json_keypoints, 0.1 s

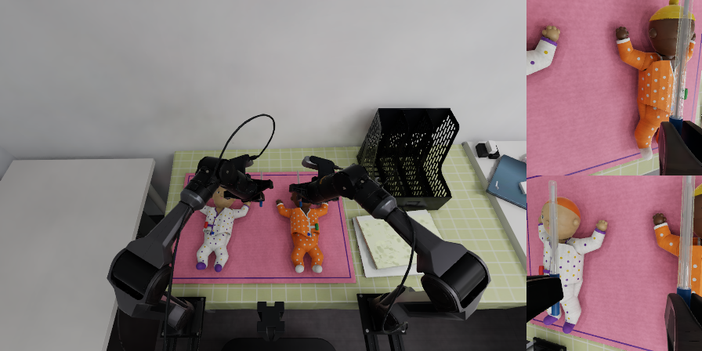R 281 -65 229, 27 39 -88, -1 -91 -41, 8. L 286 58 229, 13 -43 -89, -2 -90 43, 8. Camera -85 37 934, 53 1 -85, -2 -100 -2
{"right": {"points": [249.3, -111.9, 335.0, 281.5, -52.3, 235.0, 281.2, -77.4, 223.7]}, "left": {"points": [270.1, 109.5, 336.3, 286.0, 45.8, 234.9, 286.5, 70.6, 223.1]}}

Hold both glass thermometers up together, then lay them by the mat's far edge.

{"right": {"points": [249.2, -111.9, 334.8, 281.4, -55.8, 233.2, 281.1, -74.1, 225.0]}, "left": {"points": [278.6, 111.3, 327.5, 293.5, 52.4, 223.6, 294.6, 70.6, 215.4]}}
